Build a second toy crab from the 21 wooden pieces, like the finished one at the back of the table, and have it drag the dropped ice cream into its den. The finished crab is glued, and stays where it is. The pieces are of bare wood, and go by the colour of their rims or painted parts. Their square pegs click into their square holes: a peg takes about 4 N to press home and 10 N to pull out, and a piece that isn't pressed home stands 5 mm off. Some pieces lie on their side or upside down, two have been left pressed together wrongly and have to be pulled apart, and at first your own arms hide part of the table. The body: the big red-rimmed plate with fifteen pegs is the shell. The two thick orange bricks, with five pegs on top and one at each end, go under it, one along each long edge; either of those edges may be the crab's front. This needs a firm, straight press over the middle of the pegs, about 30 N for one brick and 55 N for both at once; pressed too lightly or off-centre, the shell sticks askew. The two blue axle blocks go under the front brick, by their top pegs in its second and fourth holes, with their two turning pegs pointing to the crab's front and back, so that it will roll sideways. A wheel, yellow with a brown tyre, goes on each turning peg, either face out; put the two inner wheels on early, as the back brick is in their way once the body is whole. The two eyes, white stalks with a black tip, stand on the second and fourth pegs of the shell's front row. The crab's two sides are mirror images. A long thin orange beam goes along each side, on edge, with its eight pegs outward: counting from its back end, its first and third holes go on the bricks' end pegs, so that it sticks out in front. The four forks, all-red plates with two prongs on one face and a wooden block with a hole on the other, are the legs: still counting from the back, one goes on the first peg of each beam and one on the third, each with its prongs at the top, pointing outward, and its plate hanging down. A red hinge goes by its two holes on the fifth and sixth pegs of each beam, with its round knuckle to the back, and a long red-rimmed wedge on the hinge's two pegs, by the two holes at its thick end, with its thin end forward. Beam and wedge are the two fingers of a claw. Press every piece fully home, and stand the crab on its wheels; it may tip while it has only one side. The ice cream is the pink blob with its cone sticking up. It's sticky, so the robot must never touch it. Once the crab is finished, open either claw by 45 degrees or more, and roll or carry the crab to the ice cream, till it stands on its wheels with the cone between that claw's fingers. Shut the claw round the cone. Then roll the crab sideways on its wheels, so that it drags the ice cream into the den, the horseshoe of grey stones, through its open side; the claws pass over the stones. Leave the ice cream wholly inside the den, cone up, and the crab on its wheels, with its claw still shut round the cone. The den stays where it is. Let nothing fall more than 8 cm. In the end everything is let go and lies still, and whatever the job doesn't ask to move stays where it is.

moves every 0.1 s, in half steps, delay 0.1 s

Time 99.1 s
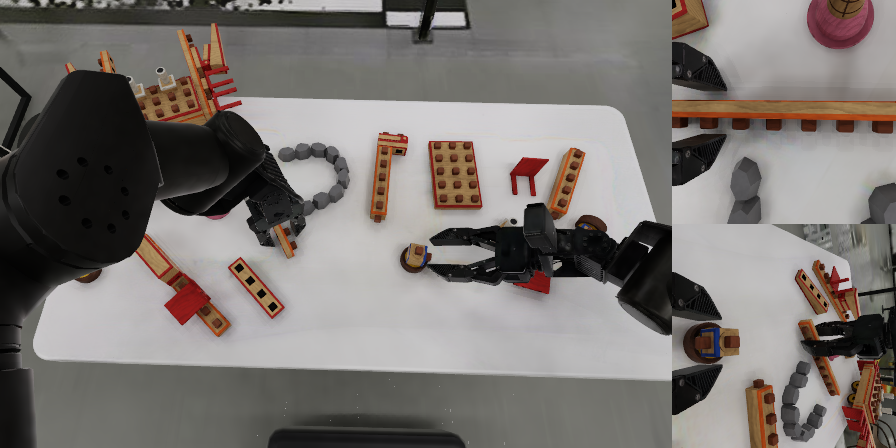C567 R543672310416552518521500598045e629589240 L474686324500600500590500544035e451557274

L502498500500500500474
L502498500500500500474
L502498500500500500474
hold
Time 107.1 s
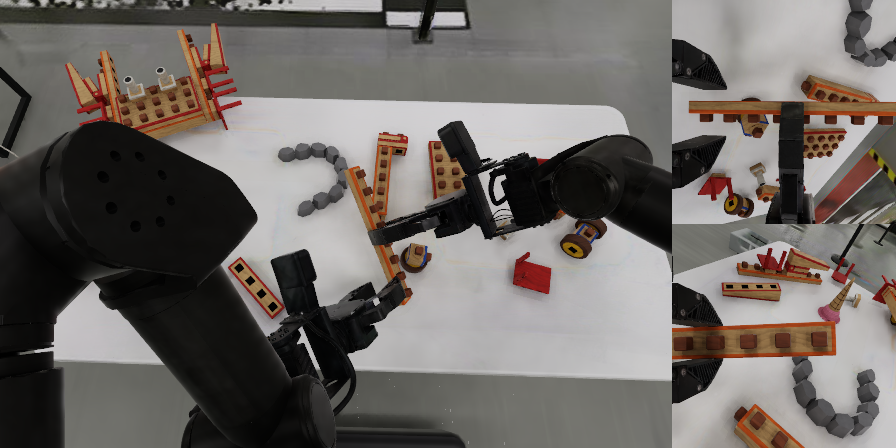C567 R518663315425566501555561556032e611582259 L521663293552564557577436501047e458554275

R524490487507492493490 L471498506500500504500
R548480474512486483490 L442498515499500508500
R543484479510490485490 L448498516501500508500
R535492478509490489490 L448498514499500508509
R544500471510486485490 L440498513499500508509
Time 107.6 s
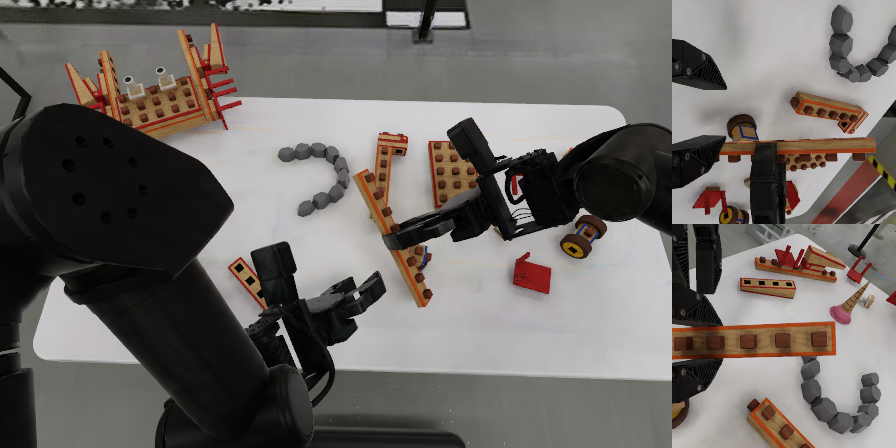C567 R524660312431572501555553564032e616578257 L512662295549567556580440501048e456548274

R552502470510486483490 L425496521501498510507e499454492
R535500480507490489490 L446498513499500508500e507466495
R537508478508490487490 L450496516499500510506
R544516473508486483490 L437498518501500510506
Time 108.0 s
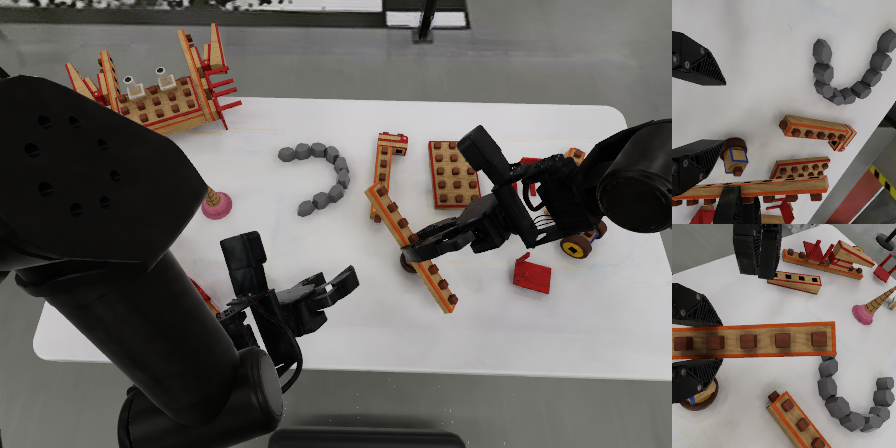C567 R532660308438578500554543573032e621574255 L501662298545570556583444503056e455541273

R550518470508484483490 L427498521501500510505
R535512478505488489490 L446498515499500508500
R537514478505490489490e518502484 L445496517501500508506
R544518473508486485490e520502482 L437498518501500510506
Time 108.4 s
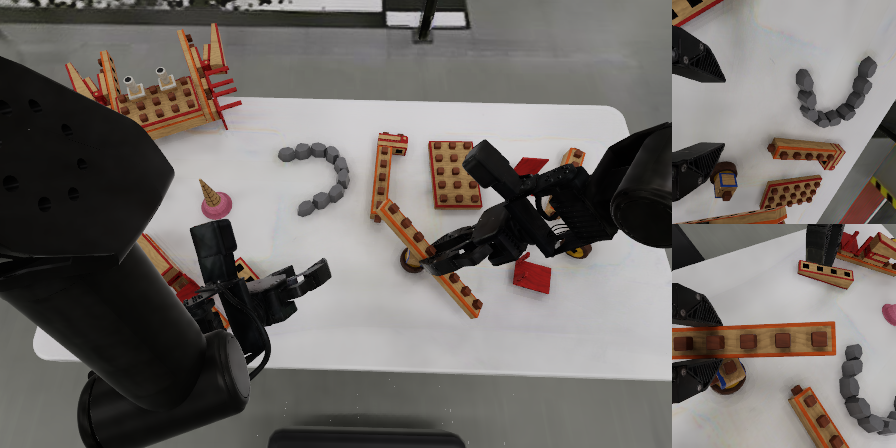C567 R540662303446584500551533580032e625572252 L489662301541573555586449503062e454536271

R548520470508486485490 L423498521499498512505
R531514476505490489490 L448496516499500508500
R535516476503488488490 L445496517501500508506e512486498
R544520473506484485490 L437498516501500510505e514488498
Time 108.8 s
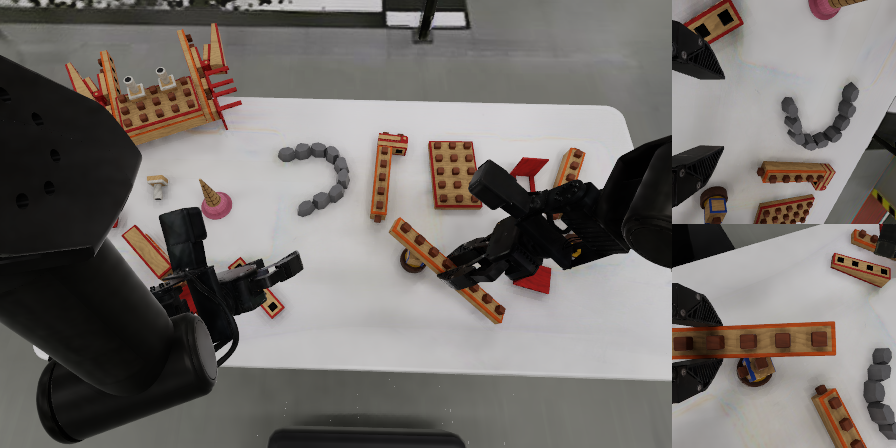C567 R548665299454589500546524586032e628571249 L477661304536575555589455504067e453532270

R554524471506484483490 L425498521500500512500
R535516474503488488490 L448498516499500508500
R537516476501488488490 L445496517499500508506
R544520473504484484490 L437496518501502510506
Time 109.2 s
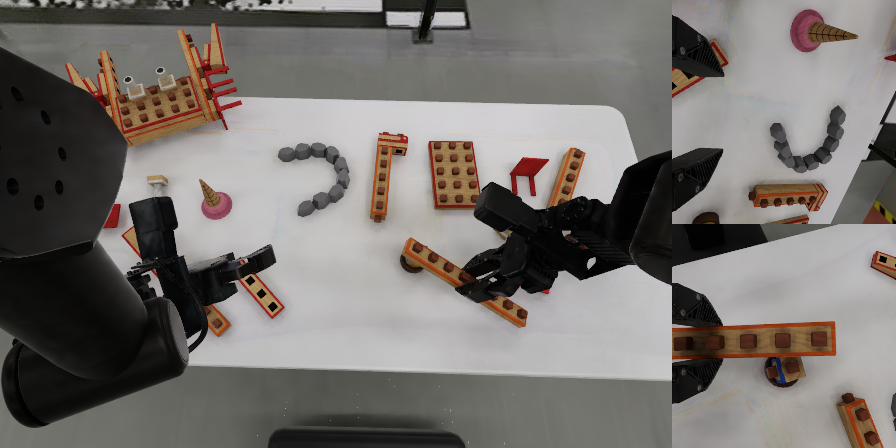C567 R556668294463593499538516591032e631570247 L465661307531578554592460504072e454530269

R552526470504482482490 L423496523500500512505
R535518474501488488490 L448498514499500508500
R537518476501488488490 L448496516501500508500
R546520473502484486490 L437498516499500510500e512506503
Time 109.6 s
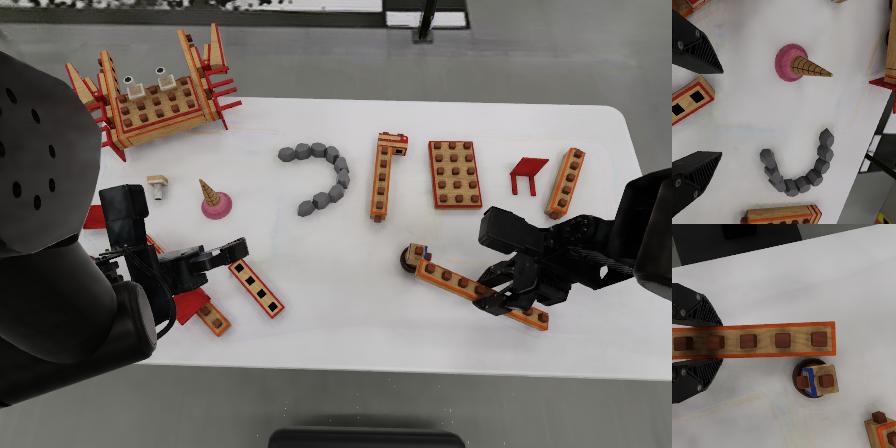C567 R564672290472596499529510595032e633568246 L453661310526580554594466504077e454529269

R550524468502482484490 L425498519499500512500e511508505
R535518476501488488490 L446502513499500508500
R535518474501488488490 L446504511499500508509
R546520473504484484490e512504485 L438504512499500510509
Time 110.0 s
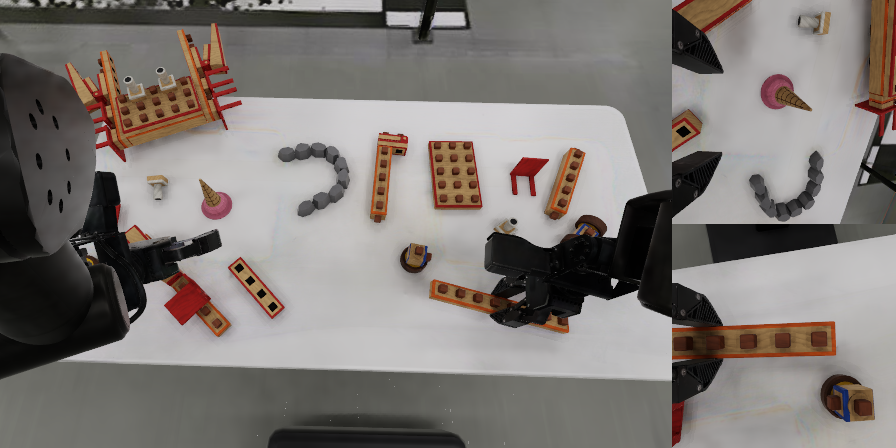C567 R572675286482598498519505598032e634567244 L441660313521581554596472505078e455530269

R553524466502482482490e512504483 L423502517499500512507
R536520472500488488490 L446504511499500508500e507518507
R534518474499490490490 L446504513499500508500e509522509
R539516479503488488490 L438510512497502510500
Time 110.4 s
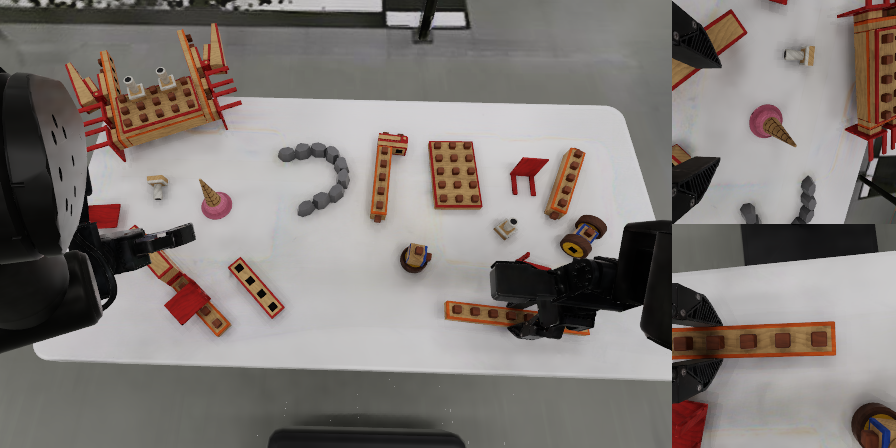C567 R580679281492600499509502600032e636567242 L428660316516583554597477505085e454532270

R544520471502486486490 L425506517497500512500
R531516476501490490490 L446506509497500508500
R516508486 L446506511499500508500
R507502495 L436510512499500508500e499534510
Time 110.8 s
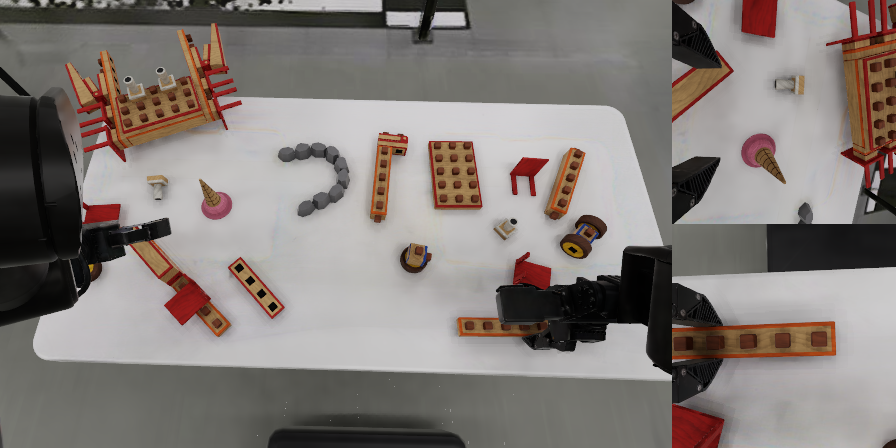C567 R586682278498600501501499600032e637567240 L417661319511584553599484505085e453536271

L426510515499500510500e501542510
R502502498 L448508510497502510500
R504502499 L448506512497500510500
L436508514497500510500
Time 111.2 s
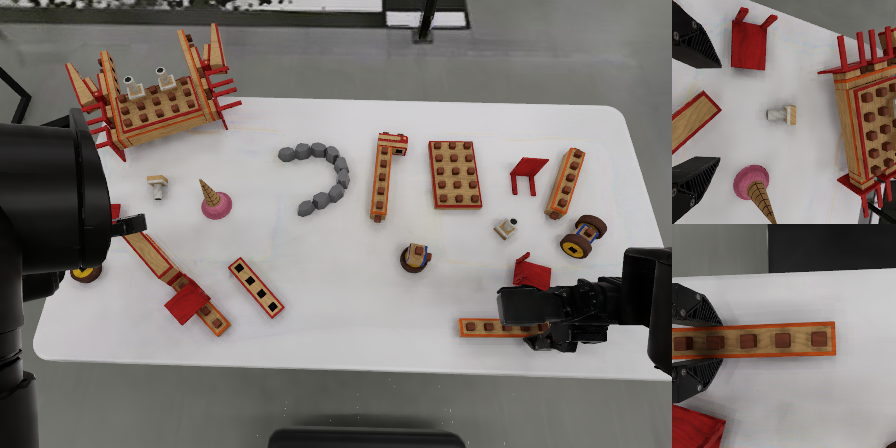C567 R586682277499600501501499600032e637566240 L405662322506585552599489505085e451542272

L424508515499500510500
L446506511499500508500e499538506
L453512508497500508500e505544507
L457520509497502510500
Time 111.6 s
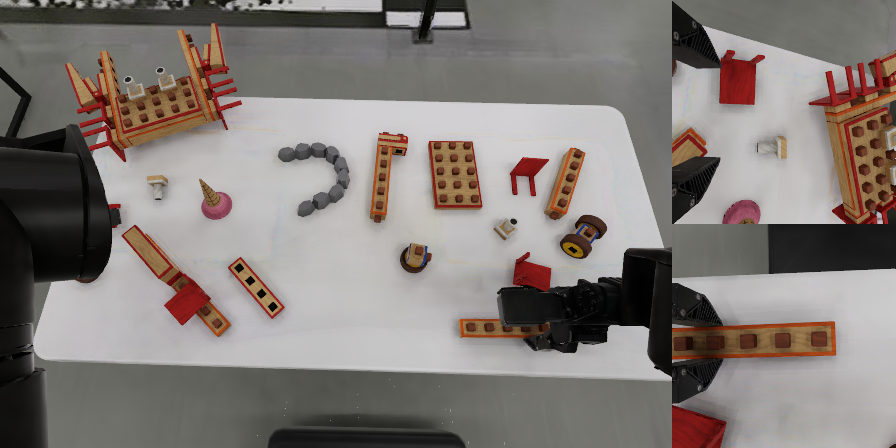C567 R587682277499600501501499600032e637567240 L393663325501586552600495506085e448547273

L453516508499500508500
L461514507497500506500
L469510506
L484506502e506526503
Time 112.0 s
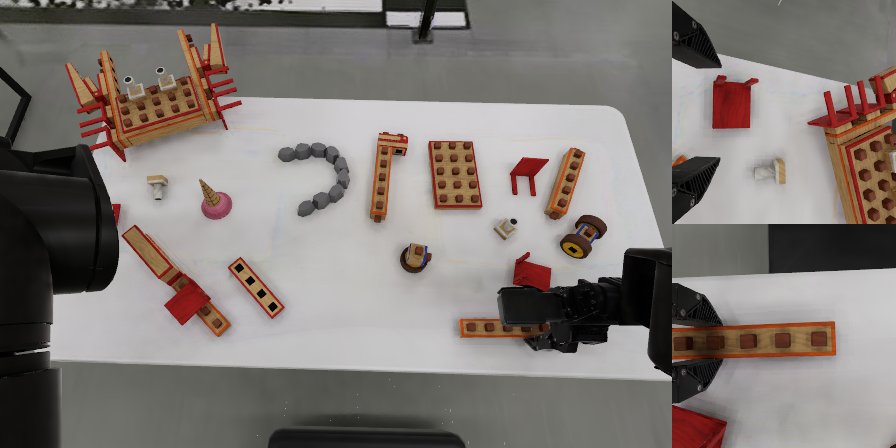C567 R587682277499600501501499600032e637567240 L385666327498586550600499506085e446553273

L494512497e512530503
L500522496
L498522498
L498518500
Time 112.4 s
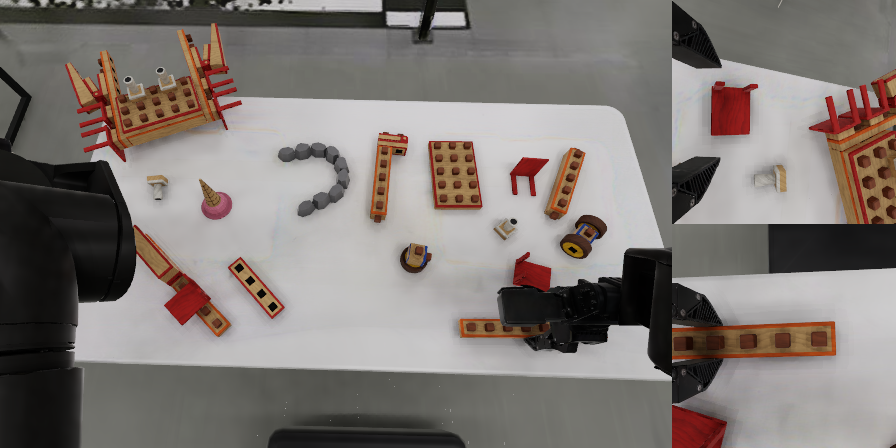C567 R587682277499600501501499600032e637567240 L383668327497586550600500506085e447558273

L500518498
L502520498
L500516498
L500510498
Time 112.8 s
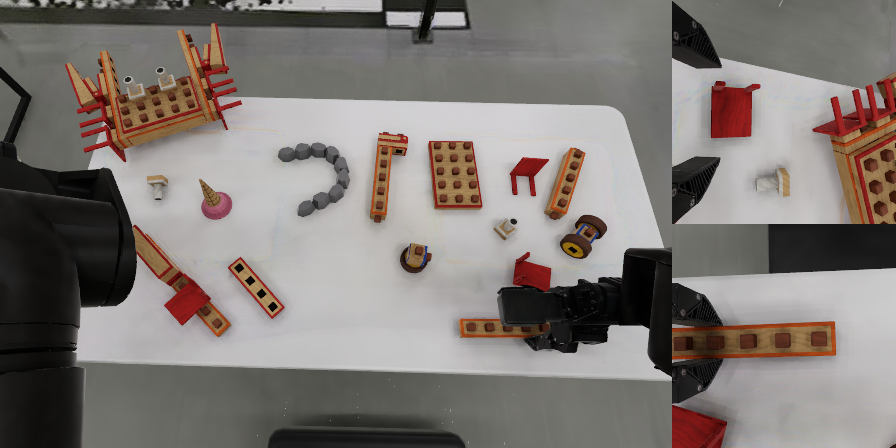C567 R587682277499600501501499600032e637567240 L383671327497586550600500506085e446560273

L500506498
L502504498
hold
hold
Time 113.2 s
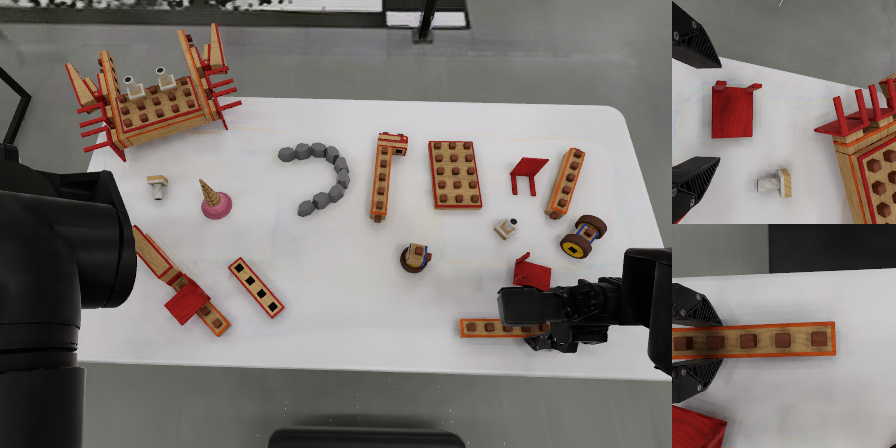C567 R587682277499600501501499600032e637567240 L383671327497587550600500506085e446560273

hold
R498506500
R498512500500500498490
R496514500
R496512500
R496510500
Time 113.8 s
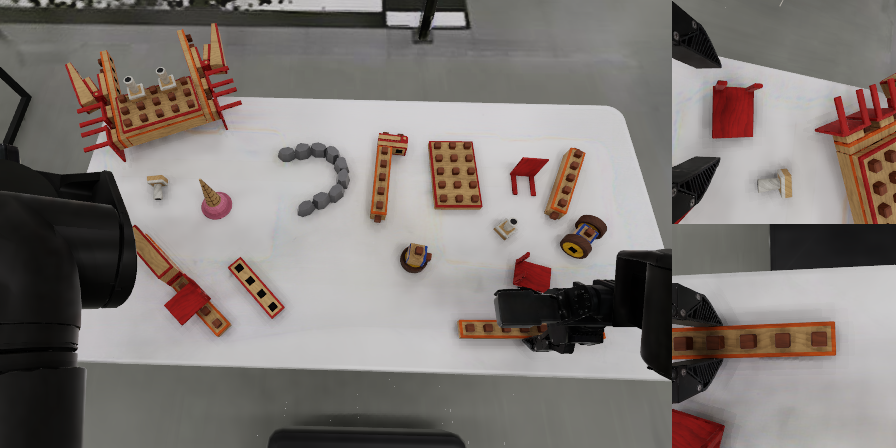C567 R587684277500600501501499600032e636568241 L383672327497587550600500506085e446560273

R496504500
R496500500
R496500500
R496500500
R496500500
R496500500
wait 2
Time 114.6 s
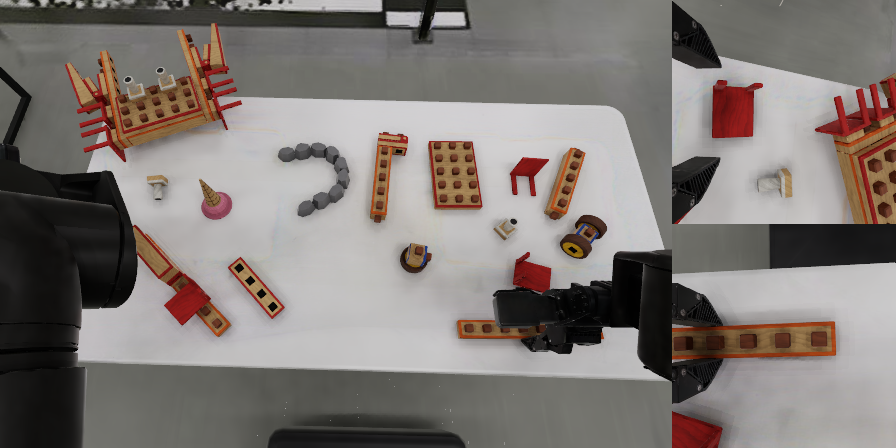C567 R587685277500600501501499600032e636568241 L383672327497587550600500506085e446561273

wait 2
R500500500500500498515 L498524514
R500500500500500498515 L498550528502502502500
R500500500500500500513 L500560532
R502500500500500500506 L500554528
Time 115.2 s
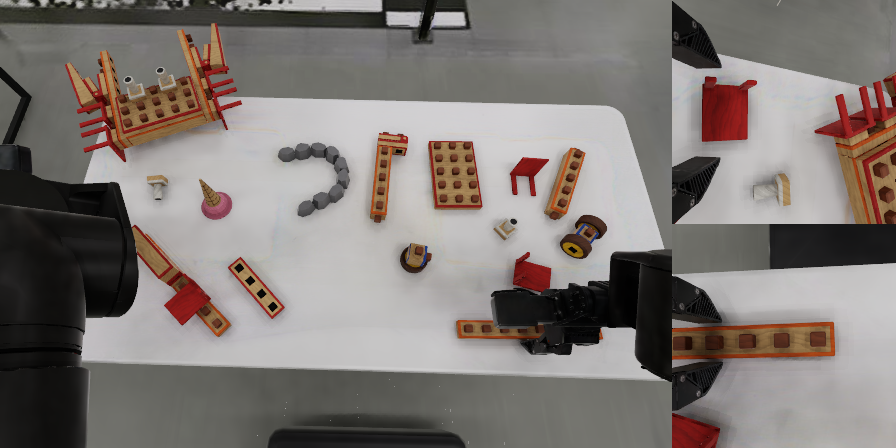C567 R586685277500600501501499600042e636568242 L383678331497586550600501505085e444566272

L499532520
R502484502 L499520512
R502472500 L497514510
R500470502 L497512508e500522496
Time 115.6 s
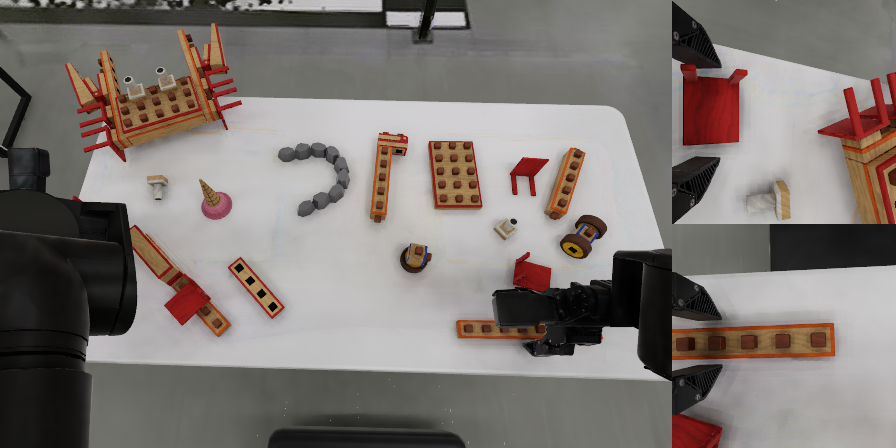C567 R586683277500600501501499600045e636568241 L383684334497586551600501505085e441572270

R500482502 L499506506e506516499
R500486502 L498502500498500502460
R500486500 L498498500498500500460
R500484500 L498498502500500500460
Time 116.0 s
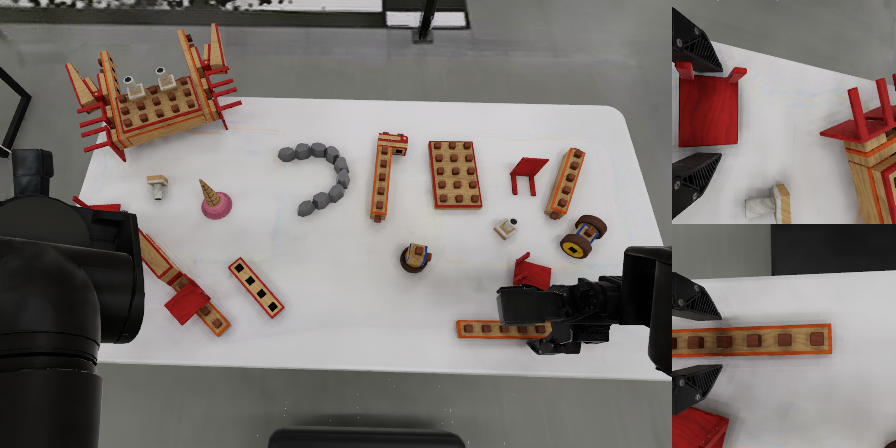C567 R587680277500600501501499600045e637566240 L383686335497586550600501505072e442575270

R500484500 L496500500500500500460
R500482500 L496498500500500500460
R500484500 L498498500500500500460
R498490500
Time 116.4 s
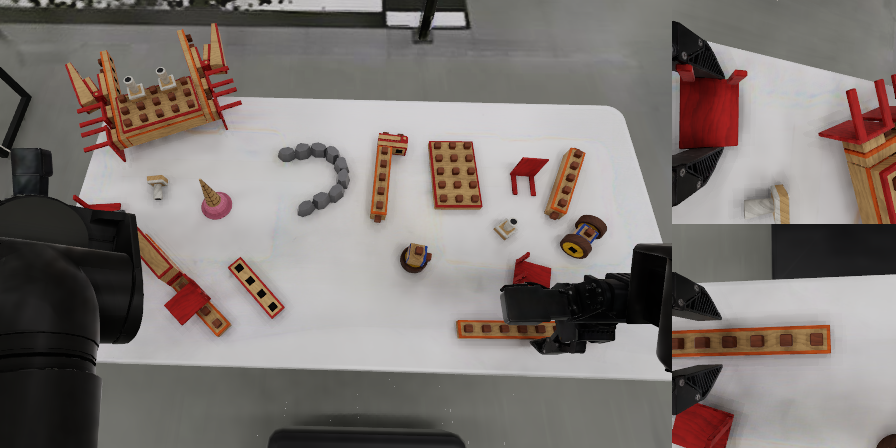C567 R587677277500600501501499600045e638564240 L382686335497586550600501506066e441575270

R498496500
hold
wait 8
R534478502 L510476497499494496490
R568458504 L521450493499486492490
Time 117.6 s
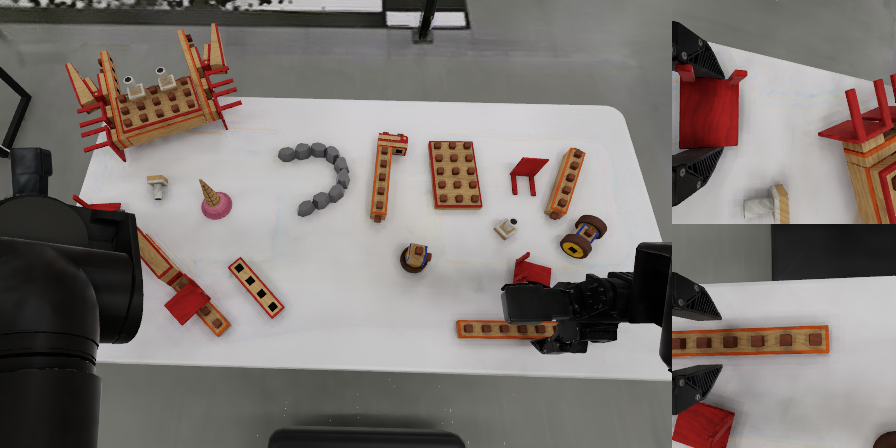C567 R587675277500600501501499600045e639563238 L383685335497587550600500506066e442574270

R580454508 L531446498500482488490
R568460506 L533460492498480486490
R564462506 L533468490498480486490
R546474504 L527476497499486490490
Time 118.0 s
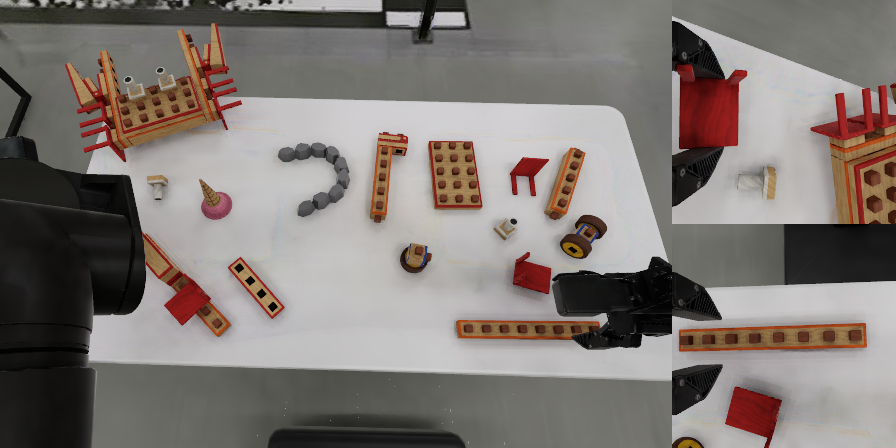C567 R601666278500600501501499600045e645558226 L388676333498588548598492519066e446563273

R548474506 L529474496500484488490e496448500
R556468505 L540470489498478484490e494434497
R558468507 L541468495500478484490
R530484504 L545468494498476482490
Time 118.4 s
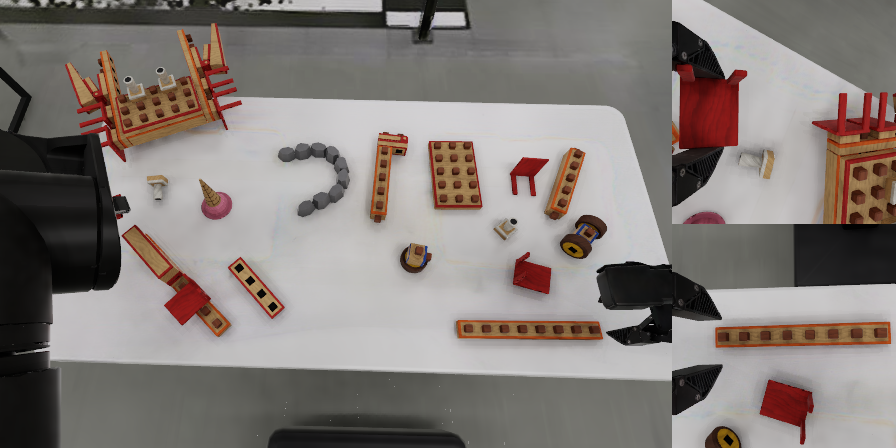C567 R611660279500600501501499600045e649557217 L394671331500588547593484532066e447552273

R510498501 L552468486497470477490
R502502498 L558468487497468477490e480426479
R502502498 L560476485495468477490e469428474
R502502498 L564480490497466475490
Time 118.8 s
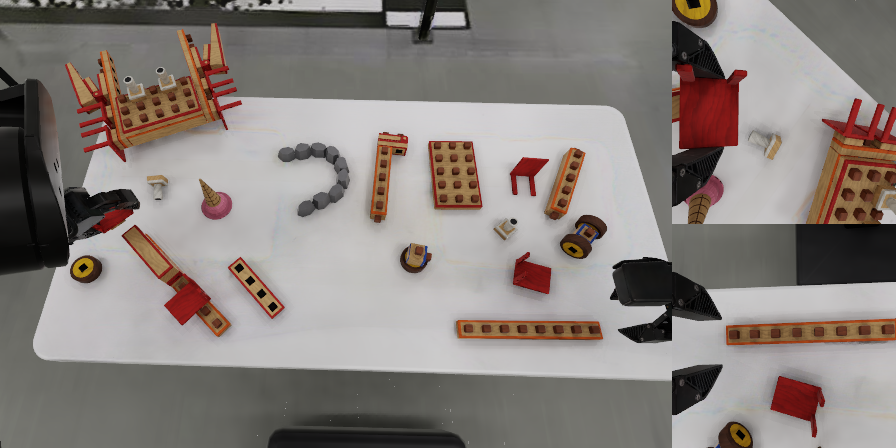C567 R613658279500600501501499600045e649558214 L403665327502590544581473552066e446540271

R502502498 L564486490497466477490
L561490483495468477490e473458476
L559490483493468477490e465460471
L560486489495466477490
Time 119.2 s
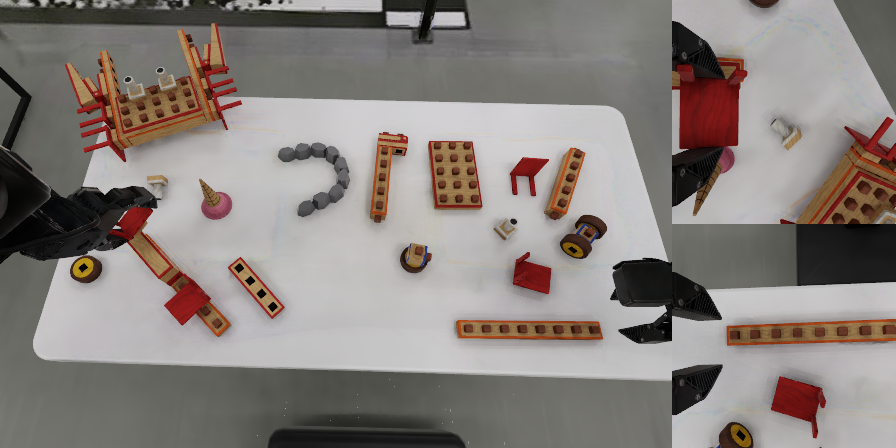C567 R613659279500600501501499600045e649558214 L414663323505591541561464571066e442531267

L564488488495468479490
L561494483493468479490
L559496481491466479490e474478479
L559498483492466481490e472482478
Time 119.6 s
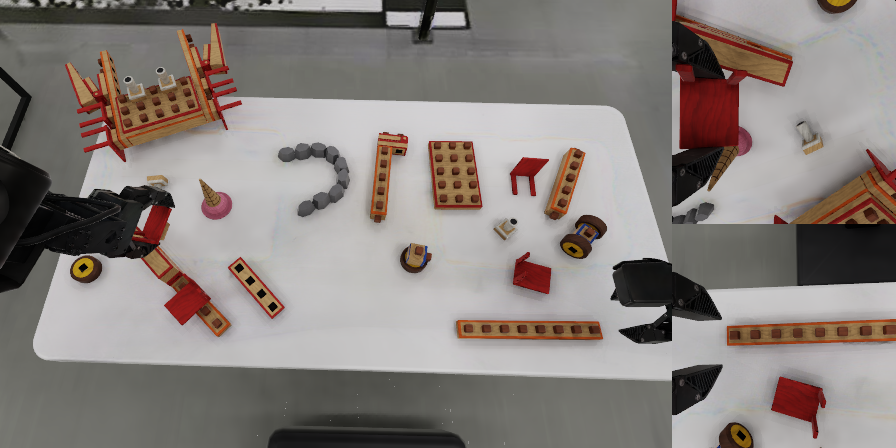C567 R613659279500600501501499600045e649558214 L425661320509592538536461585066e439526263

L562498486493468479490
L565502484491468479490
L558504485492466481490
L561504483490468483490
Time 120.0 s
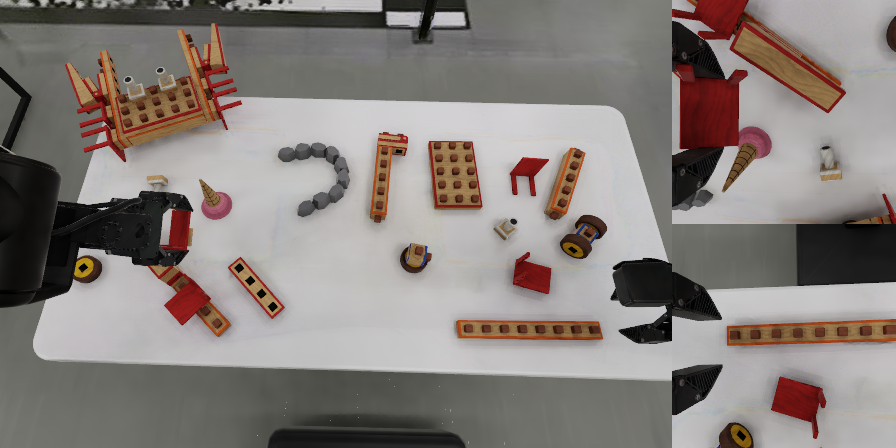C567 R613659279500600501501499600045e649558214 L436661317512593536507463593066e436523261

L559506481490468483490
L559504483490468483490
L559506479488466482490
L559506483488466482490e490504497
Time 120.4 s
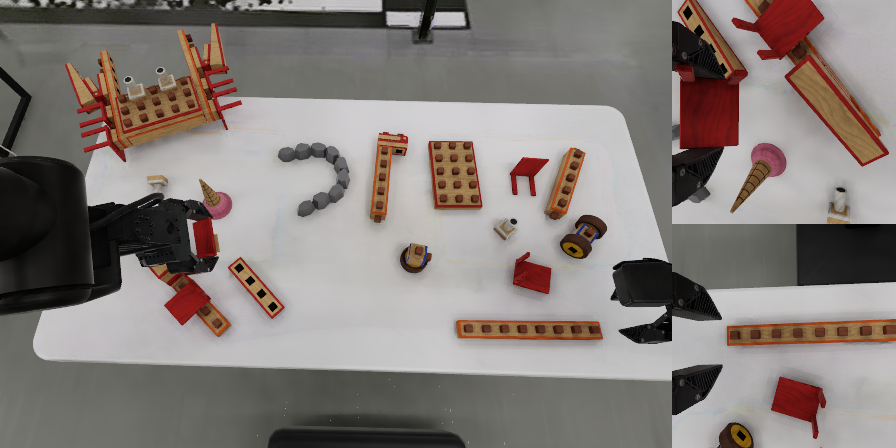C567 R613659279500600501501499600045e649558214 L447662313515593532479471593066e436522260

L559506481488468482490e488506499
L561506481490468483490
L561508479488468482490
L559510479488466484490
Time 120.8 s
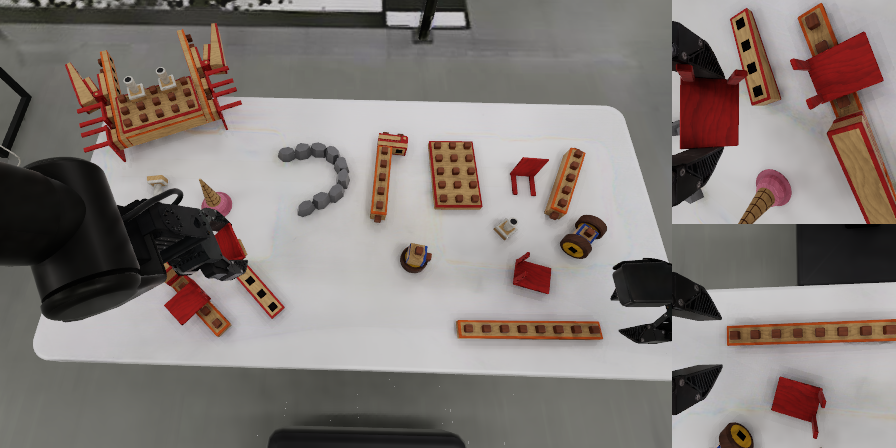C567 R613659279500600501501499600045e649558214 L457663310518594530453482587066e435523260

L559510479488466484490
L561510477486468484490
L559510479486468484490
L559508481488468484490
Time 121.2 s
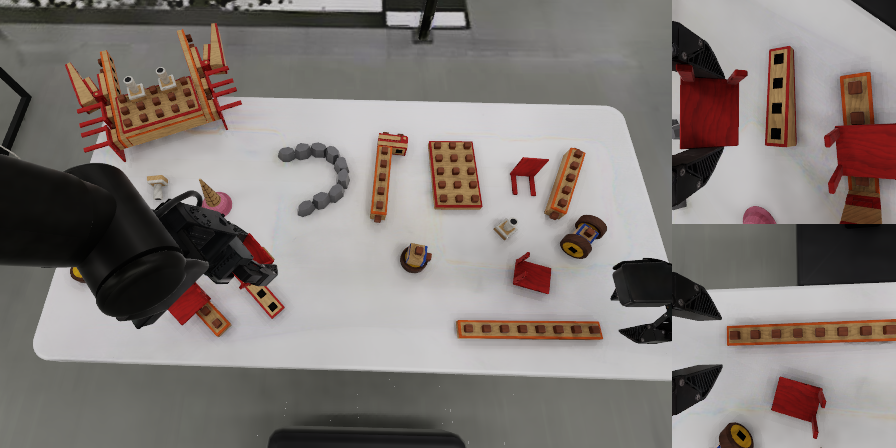C567 R613659279500600501501499600045e649558214 L468664307522594526432495573066e435525261

L557508479486466484490
L557508477484466486490
L559508479486468486490
L559508481486468486490e489528507
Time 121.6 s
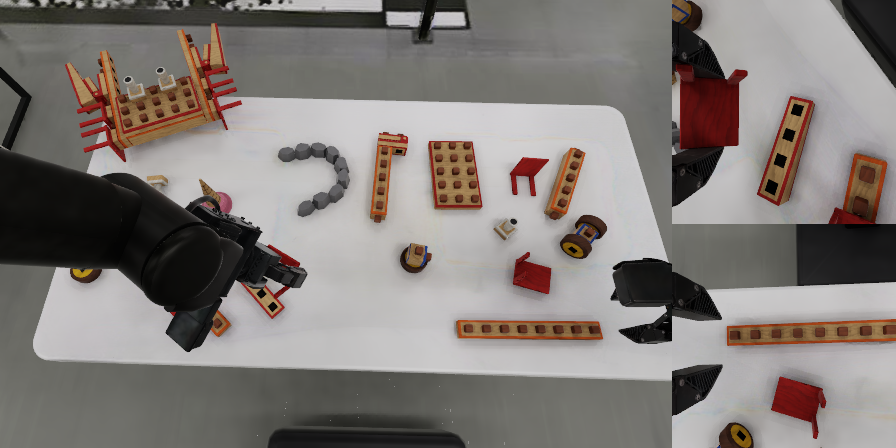C567 R613659279500600501501499600045e649558214 L479666303525594523416509553066e435529263

L559508479484466486490
L559508481486466486490
L559506483486466486490
L559508477484466486490
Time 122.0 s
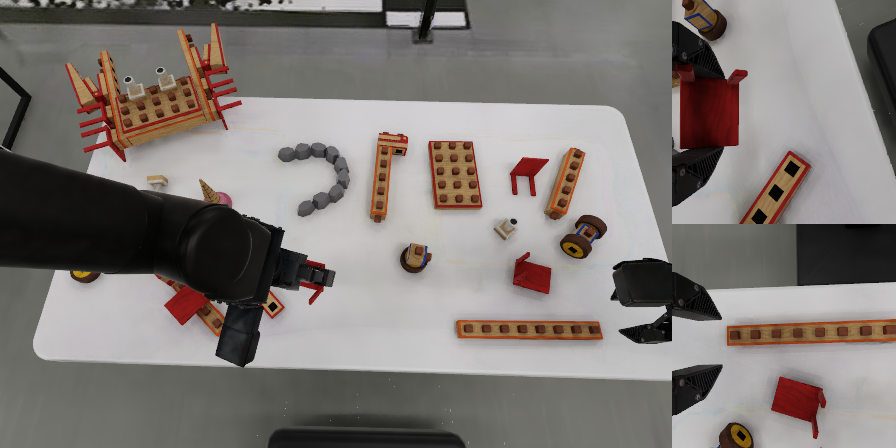C567 R613659279500600501501499600045e649558214 L490667299528594520407522528066e434534264

L559508479484468486490
L559508477483468488490
L559508479483466488490
L559506479483466488490
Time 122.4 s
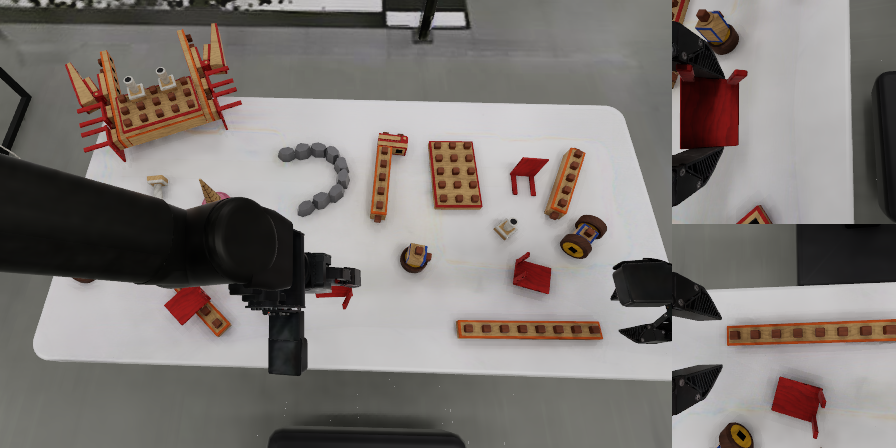C567 R613659279500600501501499600045e649558214 L501668296532593516405532501066e433539266

L557508479481466490490
L559506477481468490490
L559506479481468490490
L559506477481468490490
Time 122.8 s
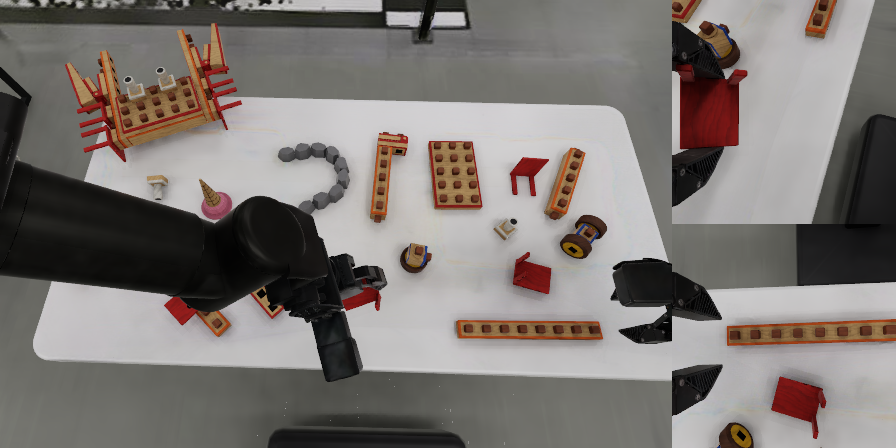C567 R613659279500600501501499600045e649558214 L511670292534593513411537473066e434546268

L561506477481466490490
L561506477481466490490
L559506477481468488490
L559506477481468488490
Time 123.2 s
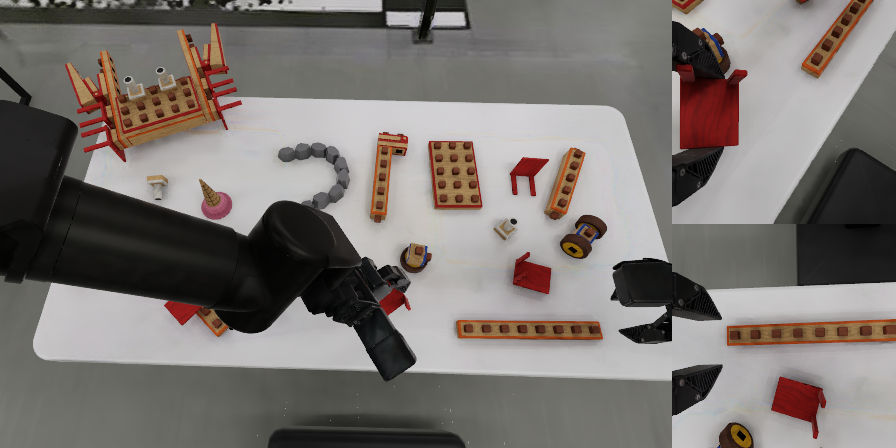C567 R613659279500600501501499600045e649558214 L522671288538592510424537447066e437553270

L559508477481468490490
L561506479481468492490
L561506481481466492490
L561504483479466491490
